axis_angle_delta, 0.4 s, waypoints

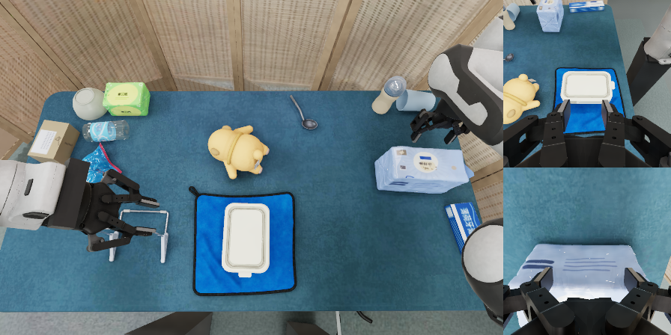R 653 -447 127, -29 -1 -96, 6 -100 -1, 85. L 322 208 332, 6 -69 -72, -100 -9 0, 38. Camera 239 8 849, 36 4 -93, 11 -99 0

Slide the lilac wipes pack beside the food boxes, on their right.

right position: 0.0 -0.1 -6.4; rotation: -0.92 0.03 -0.40 0.3; gripper: 8.5
left position: 0.0 0.0 0.0; rotation: -0.94 0.33 0.06 0.1; gripper: 3.8
